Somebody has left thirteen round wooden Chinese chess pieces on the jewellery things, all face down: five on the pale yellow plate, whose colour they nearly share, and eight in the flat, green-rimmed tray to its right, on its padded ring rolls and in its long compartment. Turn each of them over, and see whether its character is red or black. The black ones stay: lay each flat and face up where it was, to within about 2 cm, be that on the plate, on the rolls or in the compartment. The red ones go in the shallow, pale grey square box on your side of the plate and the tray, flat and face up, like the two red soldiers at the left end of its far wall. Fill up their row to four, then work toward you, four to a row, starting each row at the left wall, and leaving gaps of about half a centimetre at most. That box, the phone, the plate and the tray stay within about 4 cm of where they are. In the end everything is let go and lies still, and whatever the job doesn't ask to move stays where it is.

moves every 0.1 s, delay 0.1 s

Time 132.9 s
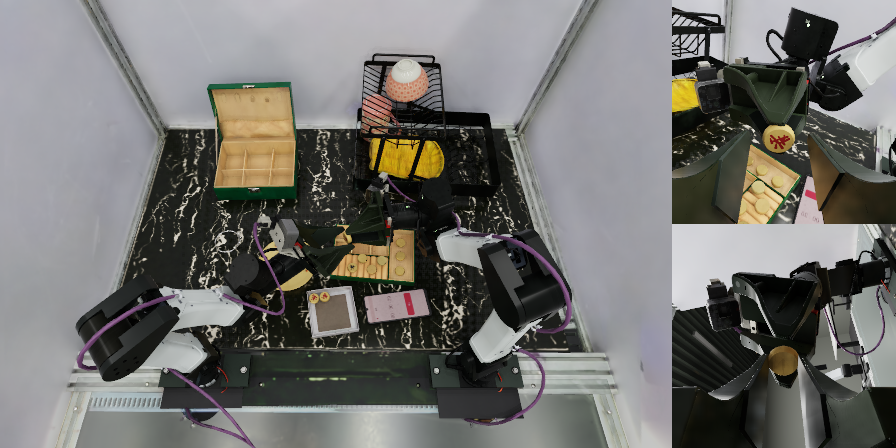C561 R505678349401498488500597478025 L505673348582467547541477412048

L500498501
L500498501
L500498501
hold
hold
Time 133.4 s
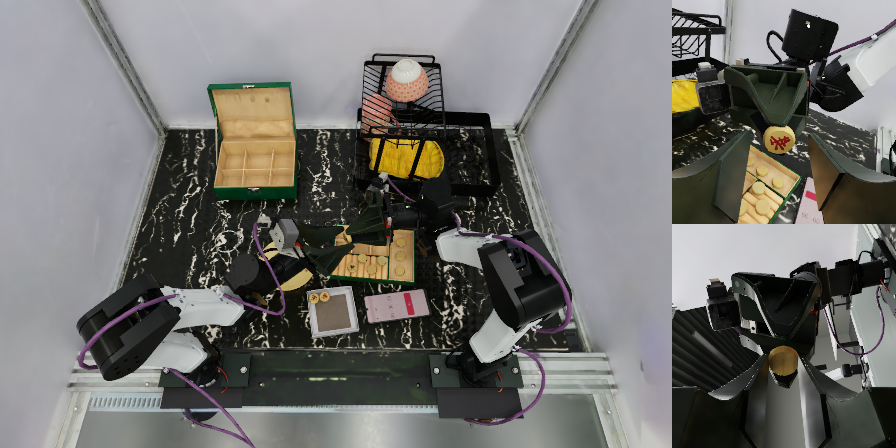C561 R505678349401498488500597478025 L505672348581466547542477412048

hold
hold
hold
hold
